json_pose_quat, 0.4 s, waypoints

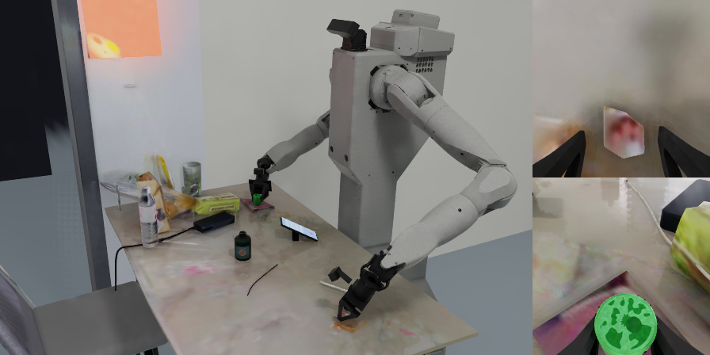R 351 -336 38, 45 79 -42, 87 -50 0, 37. L 383 536 17, 31 -38 -87, -77 -64 0, 55. Camera 1059 1694 926, -33 -88 -34, -94 35 0
{"right": {"position": [0.351, -0.336, 0.038], "rotation": [0.272, -0.728, -0.423, -0.466], "gripper": 0.037}, "left": {"position": [0.383, 0.536, 0.017], "rotation": [0.110, 0.874, -0.412, 0.232], "gripper": 0.055}}

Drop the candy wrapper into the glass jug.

{"right": {"position": [0.351, -0.336, 0.037], "gripper": 0.059}, "left": {"position": [0.383, 0.536, 0.009], "rotation": [0.110, 0.874, -0.412, 0.233], "gripper": 0.054}}
